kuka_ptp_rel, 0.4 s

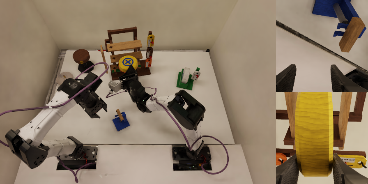R joints 51 111 59 50 28 -90, 416 27 219, 92 39 -3, 2 3 100, 34. L joints -32 70 72 -81 1 -77, 157 164 209, 15 -10 -98, 68 -71 18, 39. Camera -166 -8 964, 50 -1 -86, 0 -100 1

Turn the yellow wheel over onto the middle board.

R: PTP_REL {A1 -2.61, A2 7.60, A3 9.88, A4 -0.59, A5 -0.20, A6 0.27}
R: GRIP(0.0)
L: GRIP(39.7)
